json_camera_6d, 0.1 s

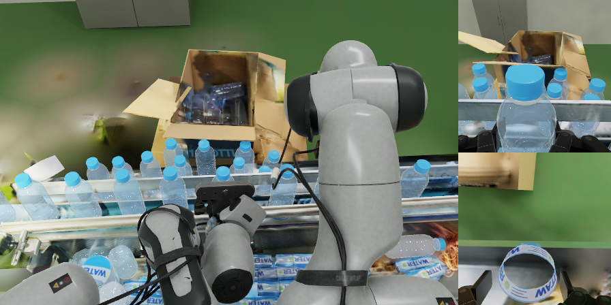R 349 41 1236, 0 72 70, 100 -4 4, 84. L -15 94 939, -6 -37 93, 100 -5 4, 59. Camera 1002, 0 -61 -79
{"right": {"position": [0.349, 0.041, 1.236], "rotation": [-0.059, -0.694, 0.718, 0.998, -0.044, 0.039], "gripper": 0.084}, "left": {"position": [-0.015, 0.094, 0.939], "rotation": [-0.028, -0.927, -0.373, 0.998, -0.047, 0.042], "gripper": 0.059}}

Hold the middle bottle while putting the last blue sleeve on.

{"right": {"position": [0.350, 0.042, 1.239], "rotation": [-0.060, -0.693, 0.719, 0.998, -0.046, 0.039], "gripper": 0.073}, "left": {"position": [-0.015, 0.094, 0.939], "rotation": [-0.027, -0.928, -0.373, 0.998, -0.046, 0.042], "gripper": 0.045}}
